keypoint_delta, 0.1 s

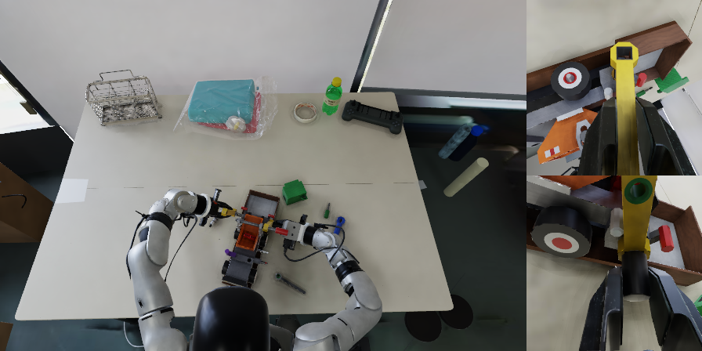R 51 956 350, -78 46 43, 26 -38 89, 18. L -95 909 374, 67 73 12, 26 -38 88, 14. Camera 995, 1 88 48, 100 -1 0

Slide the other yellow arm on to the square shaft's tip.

R500500500505493516495507484 L506501497495508487501497511
